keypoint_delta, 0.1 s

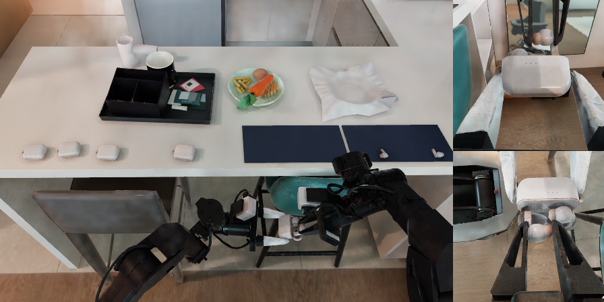R 187 692 319, -59 81 3, 10 4 99, 23. L 146 719 332, 99 -7 -10, -10 -2 -99, 60. Camera 749, 1 79 62, 100 -1 0

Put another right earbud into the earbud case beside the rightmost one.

R493504497503501524498498478 L500500500504501540496499460
